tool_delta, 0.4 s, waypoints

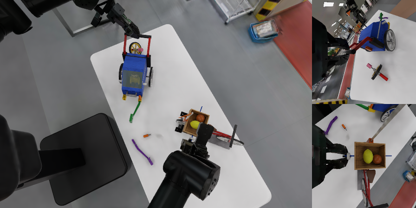R 153 764 2, 9 96 27, 94 1 -35, 10. L -93 684 533, 69 59 -41, 12 47 87, 16. Camera 899, 0 97 24, 100 0 0

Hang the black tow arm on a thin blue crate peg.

R506500504500500500490 L500500500500500500484
